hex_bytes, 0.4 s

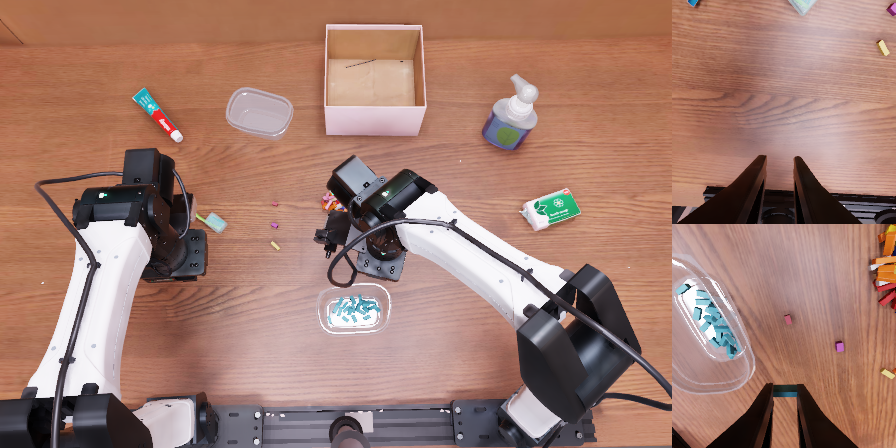R 69 809 231, -1 100 2, 25 -1 97, 15. L -232 769 201, 1 100 -1, 100 -1 6, 19. Camera 909, 0 94 34, 100 0 0

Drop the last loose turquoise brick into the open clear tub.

82665A87981B7C4880DF9800800800800800800C91
